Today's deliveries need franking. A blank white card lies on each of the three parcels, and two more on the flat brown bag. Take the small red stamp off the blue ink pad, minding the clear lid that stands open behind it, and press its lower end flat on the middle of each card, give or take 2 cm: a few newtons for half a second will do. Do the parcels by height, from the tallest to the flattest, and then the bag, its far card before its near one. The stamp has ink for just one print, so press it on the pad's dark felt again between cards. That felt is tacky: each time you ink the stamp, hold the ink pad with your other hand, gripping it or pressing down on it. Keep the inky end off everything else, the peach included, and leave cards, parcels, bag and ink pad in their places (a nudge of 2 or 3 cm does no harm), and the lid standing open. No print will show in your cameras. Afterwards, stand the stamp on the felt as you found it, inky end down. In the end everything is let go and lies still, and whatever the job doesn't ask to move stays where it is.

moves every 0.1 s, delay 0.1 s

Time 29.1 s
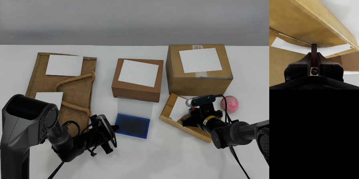C559 R547697350481571568403500474010 L476708338560558555456466583000

R503520485491500497491 L495512495496500504500
R503520485491499497491 L495511495496500504500
R503520485491499497491 L495511495496500504500
R503520485491500497491 L495512495496500504500
R504519485492500498491 L495512495496500504500
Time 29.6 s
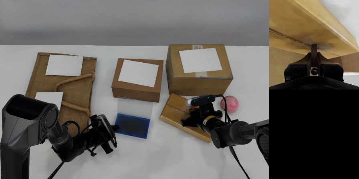C559 R547697350482571568403500474010 L476708338560558555456466583000

R503517486493499498491 L495511495496500504500
R503516487493500498491 L495511495496500504500
R501505495498500499491 L495512495496500504500
R499494503503500501491 L495512495496500504500
R494470506509498503491 L495511495496500504500
R491446508514497504491 L495511495496500504500
R472432507517491506491 L495512495496500504500
R453426508519485507491 L495512495496500504500
R433441501516478506491 L495511495496500504500
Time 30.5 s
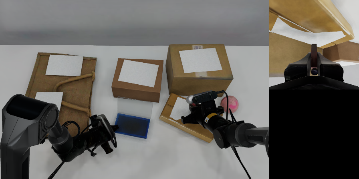C559 R544687351477565572405500470010 L476708338560558555456466583000

R422454497512474504491 L495512495496500504500
R416471492508472503491 L495512495496500504500
R414483488506472501491 L495511495496500504500
R417500485503474500491 L495511495496500504500
R420513482501476499491 L495512495496500504500
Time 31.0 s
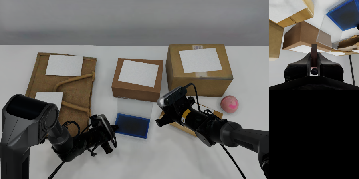C559 R514678347451560564421502438010 L476708338560558555456466583000

R431525483499481499491 L495512495496500504500
R440533485498484499491 L495511495496500504500
R457533490497489499491 L495511495496500504500
R472529494497493499491 L495512495496500504500
R483518498499497501491 L495512495496500504500
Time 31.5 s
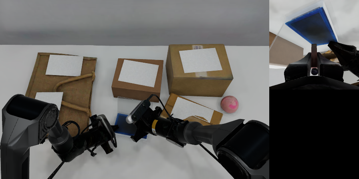C559 R492696339443568546438502422010 L476708338560558555456466583000

R488509501500498502491 L495511495496500504500
R489502503501498503491 L495512495496500504500
R488499505502499504491 L495512495496500504500
R489498505502499503491 L495511495496500504500
R491501503501499503491 L495511495496500504500
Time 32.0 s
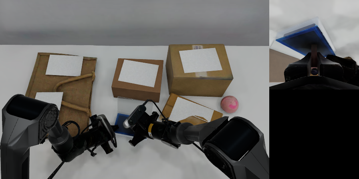C559 R491704338445572543439500421010 L476708338560558555456466583000

R493501502 L495512495496500504500
R495500500 L495512495496500504500
R496500499 L495511495496500504500
R496500499 L495511495496500504500
R496500499 L495512495496500504500
R496500499 L495512495496500504500
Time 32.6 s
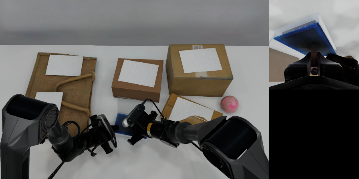C559 R489704339444571543439500421010 L476708338560558555456466583000

R497500499 L495511495496500504500
R498500499 L495511495496500504500
L495512495496500504500
L495512495496500504500
L495511495496500504500
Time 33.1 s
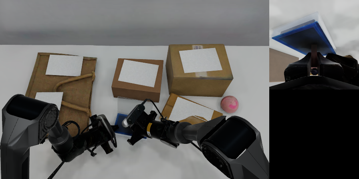C559 R489704339443570543439500420010 L476708338560558555456466583000

L495511495496500504500
L495512495496500504500
R500500500500500500528 L495512495496500504500
R500500500500500500528 L495511495496500504500
R500499501500500500521 L495512495496500504500
R497492502 L495512495496500504500
R496491502 L495512495496500504500
R497491503 L495511495496500504500
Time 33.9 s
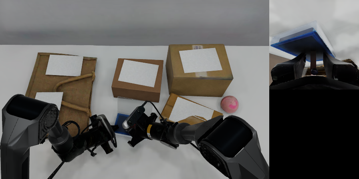C559 R490707338444572541439499421037 L476708338560558555456466583000

R497492503 L495511495496500504500
R498481503504499502500 L498502500500500501500
R498472503505499503500 L501492505503500499500
R501461505515491504500 L499481502498494498500
R504457506525484504500 L496472499492489497500
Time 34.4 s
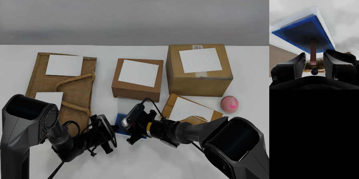C559 R488700339442568544440501420037 L476708338560558555456467583000

R512465507534479501500 L495471493483480494500
R518474508539477498500 L495476488476473492500
R529500506529484495500 L502475482476473490500
R538521504518491493500 L507470479479476489500
R534535500505498493500 L515464485491487490500
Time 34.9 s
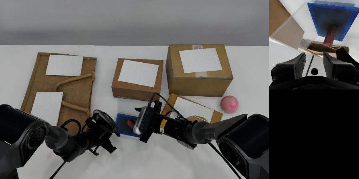C559 R495690342429549551463535414037 L475701333548571552432492573000

R528539498497501494500 L520463490500496492500
R515526498496501497500 L515472496504501495500
R508514498 L508481499504501496500
R504507498 L503488502504500497500
R503505499 L502489502503500497500
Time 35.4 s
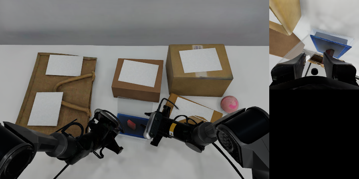C559 R502700342432554550465537414037 L480693329548571551427500569000

R503505499 L502489502504500497500
R503505498 L502489502504500497500
R502504498 L503490503504500498500
R502503499 L503492503503500498500
L502495502
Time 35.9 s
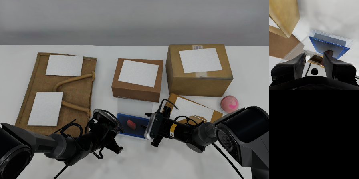C559 R503701341432554550465536414037 L480692329549570553427500568000

L501497501
hold
hold
hold
hold
R500500500500500500463 L500501500500501500540
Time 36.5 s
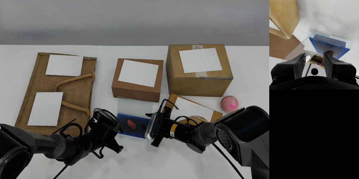C559 R503701342432554550465536414037 L480690330550568554427500568000

R499500500500500500463 L500501500500500500540
R499500500500500500477 L500500500500500500540
L499501500500500500526
L499501500500500501512
hold
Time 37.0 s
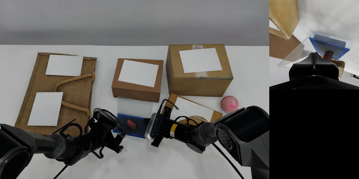C559 R503701342432554550465536414000 L480690330550568554427500568056

hold
hold
hold
hold
hold
R500502500
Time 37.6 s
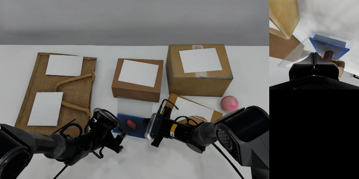C559 R503701342432554550465536414000 L480690330550568554427499568057

R500503500
R500511501499500499500 L506505507499499500500
R500517501498500498500 L511510515
R501519500497500498500 L520519525499498500500
R501517500497500497500 L526526529499497500500
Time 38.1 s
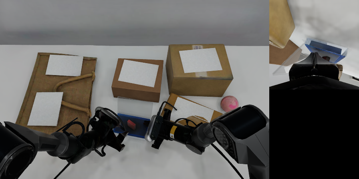C559 R504706340433556548466534413000 L482692332549569554426500568057

R503515499497500497500 L526527525499499501500
R504515497496501496500 L522526518
R505513497496501496500 L514523511498501501500
R505512497497501496500 L508520507
R505512497497500496500 L505513504
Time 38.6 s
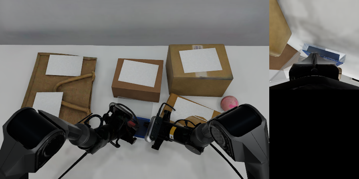C559 R504708340433558548466534412000 L490702340547570553426500567057

R505512497497500496500 L503507503
R505512497497501496500 L503502502
R505512497497501496500 L503500502
R505512497497500496500 L503500502
R504510498497500497500 L503500502
R504510497497500497500 L502500502
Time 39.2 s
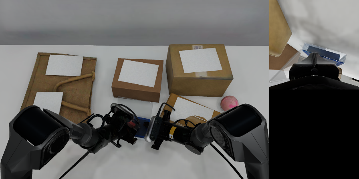C559 R504708341433557548466534412000 L490705340547571552426500567057

R504510496497500497500 L502500502
R504510496497500497500
R504510496497500497500
R504510496497500497500
R504510496497500497500
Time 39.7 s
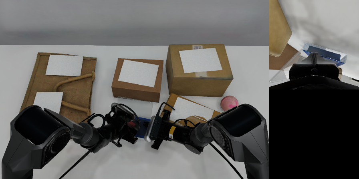C559 R504708341433557548466534412000 L491705341547571552426500567057

R504510496497500497500
R504510496497500497500
R504510496497500497500
R504510496497500497500 L499500500500500501460
R504510495497500497500 L499500500500500501460
R504509496497500497500 L499500500500500501460
R505510496497500497500 L499500499500500501469
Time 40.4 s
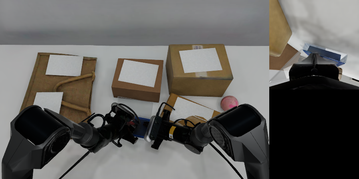C559 R504708341433557548466534412000 L491705341548570553426500567032

R505510496497500497500 L499500499500500501469
R504510495497500497500 L500500499499500501469
R504510495497500497500
R504510496497500497500
R505510496497500497500 L497505496498500502490
R505510496497500497500 L495510494496500503490
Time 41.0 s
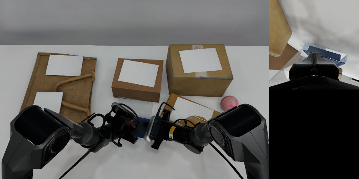C559 R504708341433557548466534412000 L491705341547571552426500567032

R504509495497500497500 L493514491495500504490
R504510495497500497500 L491518488494500505490
R504510495497500497500 L491517489494500505490
R505510496497500497500 L491516489494500505490
R505510496497500497500 L492516490495500504490
R505510496497500497500 L492516490495500504490
R504510495497500497500 L492515490495500504490
R504510495497500497500 L492516489494500505490
R504510495497500497500 L497504496498500501490
R505510496497500497500 L502492502502500498490
R505510496497500497500 L504466505507500495490
R505510496497500497500 L505441507511500492490
R504510495497500497500 L503419512516499489490
R504510495497500497500 L504403521520498486490
R504510495497500497500 L490411536517493491490
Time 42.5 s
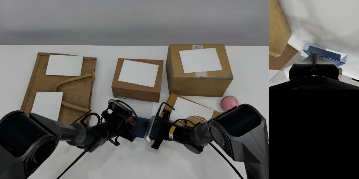C559 R504708341433557548466534412000 L490692341549566556426498567032

R505510496497500497500 L474424548512488496490
R505510496497501497500 L459447560506483500490
R504509496497500497500 L451461567503481502490
R504510495497500497500 L446473568501481502490
R505510495497500497500 L444479567500481502490
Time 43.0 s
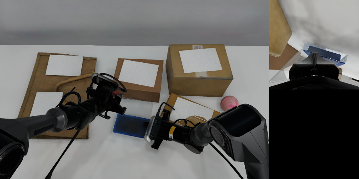C559 R504708341433557548466534412000 L476675360536564568415493552032

R505510496497500497500 L441484564499482501490
R505510496497500497500 L440486563500483501490
R504510496497500497500 L438484561503484500490
R504510495497500497500 L436482560506484499490
R504510495497500497500 L434480559508484498490
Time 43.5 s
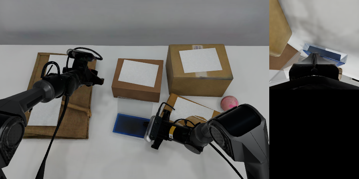C559 R504708341433557548466534412000 L451676383515571569405493529032

R505510496497500497500 L432479558510484498490
R505510496497500497500 L434487554510486499490
R504510495497500497500 L436495549510487500490
R504510495497500497500 L455508534506491500490
R504510495497500497500 L474517522503495500490
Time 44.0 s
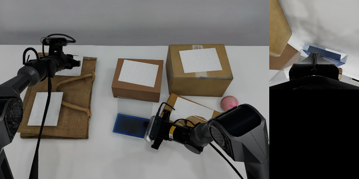C559 R504708341433557548466534412000 L424681401501570572401493509032

R505510496497500497500 L490506514504498500490
R505510496497500497500 L496491513506499500490
R505510496497501497500 L497479513508499500490
R504510495497500497500 L497474514509499500490
R504510495497500497500 L497474514509499500490
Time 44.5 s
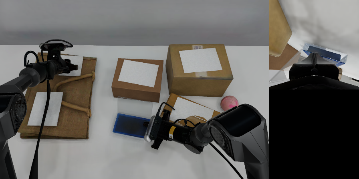C559 R504708341433557548466534412000 L421690402499573568400493506032

R505510495497500497500 L497474514509500501490
R505510496497500497500 L497477512508500501490
R505510496497500497500 L498481509506500500490
R505510495497500497500 L498486506504500500490
R504510495497500497500 L499492503
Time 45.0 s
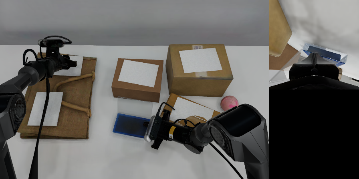C559 R504708341433557548466534412000 L420686405499569572400493506032

R504510495497500497500 L500497501
R505510496497500497500
R505510496497500497500
R504510495497500497500
R504510495497500497500 L500510499498499500490
R504509495497500497500 L499520499497499500490
R505510496497500497500 L499526499496499500490
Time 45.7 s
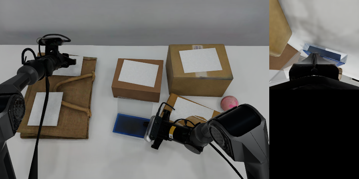C559 R504708341433557548466534412000 L420684405499568573400493505032

R505510496497501497500 L499532498495500500490
R505510496497500497500 L499533495494500500490
R504510495497500497500 L499531493493500500490
R504510495497500497500 L499529491493500500490
R504510495497500497500 L500529489492500500490
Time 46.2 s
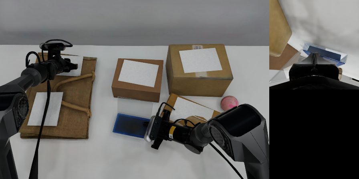C559 R504708341433557548466534412000 L419693404498571570400493505032

R505510496497500497500 L500524490493500500490
R505510496497500497500 L500519491494500500490
R505510496497501497500 L500515493495500500490
R504510495497500497500 L500515493495500500490
R504510495497500497500 L500515493495500500490
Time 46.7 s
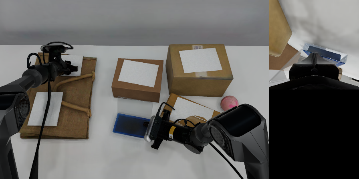C559 R504708341433557548466534412000 L419696404498573568400493505032

R505510495497500497500 L500515493495500500490
R505510496497500497500 L500514493495500500490
R505510496497500497500 L500513493496500500490
R504510495497500497500 L500500500500500500490
R504510495497500497500 L500486506505500500490
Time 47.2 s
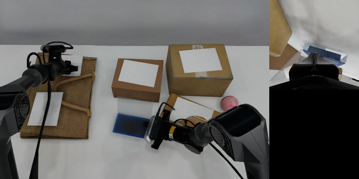C559 R504708341433557548466534412000 L419696404498573568400494505032

R504510495497500497500 L504460506510501500490
R505509496497500497500 L509434506514502500490
R505510496497500497500 L530419504521505499490
R505510495497500497500 L551412503526508498490
R504510495497500497500 L570424493527511496490
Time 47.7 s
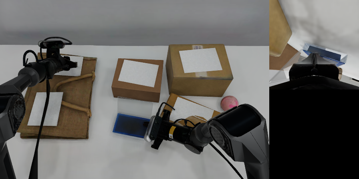C559 R504708341433557548466534412000 L423683403500567574400494506032

R504510495497500497500 L578437483524513495490
R505510496497500497500 L578449473521513493490
R505510496497500497500 L577454466519514493490
R504510495497500497500 L573460457517514493490
R504510495497500497500 L571465451515515493490
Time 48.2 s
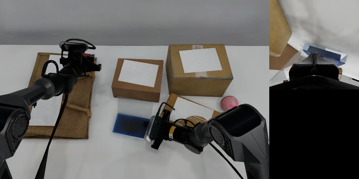C559 R504708341433557548466534412000 L453668393519549585403497523032

R504510495497500497500 L565474445511515494490
R505510496497500497500 L560481440508515495490
R505510496497500497500 L552493436503515497490
R504509496497500497500 L546502434500515498490
R504510495497500497500 L537516436496514501490
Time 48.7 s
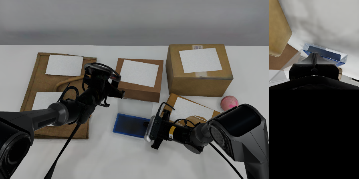C559 R504708341433557548466534412000 L478668367539546580411498545032

R505510495497500497500 L531525438494514503490
R505510495497500497500 L522539450491511505490
R504510495497500497500 L515549463490508506490
R504510495497500497500 L508551478491504506490
R504509496497500497500 L504548487492502505490
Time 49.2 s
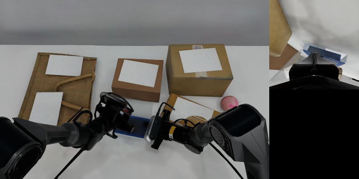C559 R504708341433557548466534412000 L487688345545562564419500558032

R505510496497500497500 L503532495496501503490
R505510496497501497500 L504518501499501501490
R504510496497500497500 L507507506501501499490
R505510495497500497500 L508503508502500498490
R505510495497500497500 L507503507502500498490
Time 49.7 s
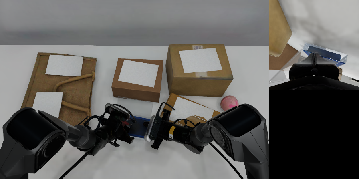C559 R504708341433557548466534412000 L486704340541573555419500559032

R504510495497500497500 L505503505502500499490
R504510495497500497500 L502505502500500500490
R505510495497500497500 L500508497499500501490
R505510496497500497500 L497512494497501503490
R505510496497500497500 L495516491495500504490
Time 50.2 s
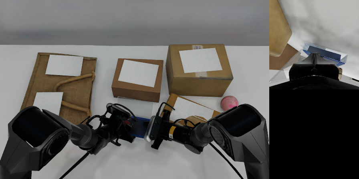C559 R503708341433557548466534412000 L487705341541572556419500559032

R504510495497500497500 L495515491496501504490
R504510495497500497500 L496514492496501503490
R504510495497500497500 L496514492496500503490
R505510496497500497500 L496514492496500503490
R505510496497501497500 L496513492496500503490
R505510496497500497500 L496514492496501503490
R505510495497500497500 L500503498500501501490
R504510495497500497500 L505493504503500498490
R504510495497500497500 L499471509507499496490
R505510495497500497500 L493449512510497494490
R505509496497501497500 L474438522512492494490
R505510495497500497500 L458436531512488494490
R505510495497500497500 L441448533510484496490
R505510495497500497500 L433457531508482498490
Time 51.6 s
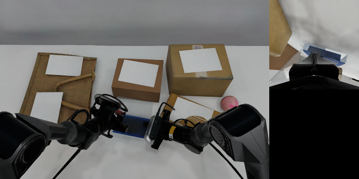C559 R503708341433557548466534412000 L477690348538565566414500551032

R504510495497500497500 L429466526506481500490
R504510495497500497500 L427471523506481501490
R505510495497500497500 L424476518505481501490
R505510496497500497500 L421479515504480501490
R505510496497500497500 L420483510503480501490
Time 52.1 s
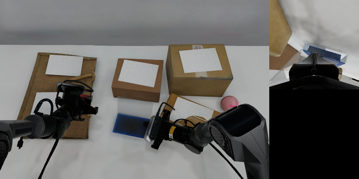C559 R503708341433557548466534412000 L447681358517563576403498524032

R504510495497500497500 L421486506503480502490
R504510495497500497500 L424492502502481502490
R505510495497500497500 L426496499501481502490
R505510496497500497500 L443506498499485501490
R504510495497500497500 L459516497497489500490
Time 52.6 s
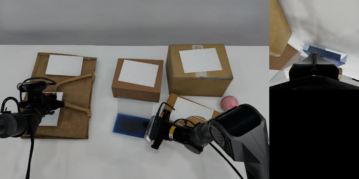C559 R503708341433557548466534412000 L414682358494565576400496495032

R504510495497500497500 L479511500499495500490
R505510495497500497500 L491500504
R505510496497500497500 L497492507504500501490
R505510496497500497500 L499489508505500501490
R505510495497500497500 L499489508505500501490
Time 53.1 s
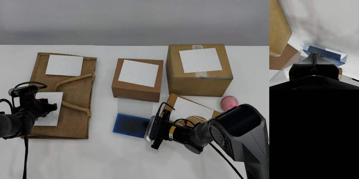C559 R503708341433557548466534412000 L407688356489569571401496488032

R504510495497500497500 L499489508505500501490
R505510496497500497500 L499489507504500501490
R505510495497500497500 L499491506503500501490
R504510495497500497500 L500494503
R504510495497500497500 L500495502
R505510495497500497500 L500496501
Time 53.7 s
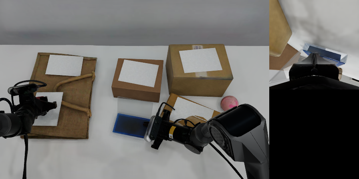C559 R503708341433557548466534412000 L407686357489568573401496488032

R505510496497500497500 L500497500
R505510495497500497500 L501499500
R504509495497500497500
R504510495497500497500
R505510495497500497500
